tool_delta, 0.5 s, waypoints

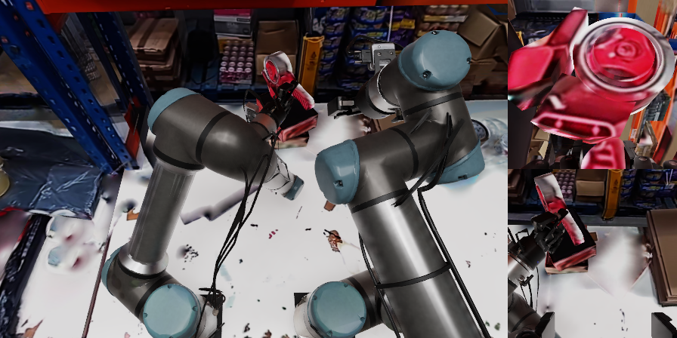R 223 522 481, -1 86 50, 100 -1 4, 87. L 123 721 776, 54 0 84, -1 -100 1, 39. Camera 950, -1 84 54, 100 1 0

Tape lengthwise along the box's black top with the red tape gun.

L422497459501500500461
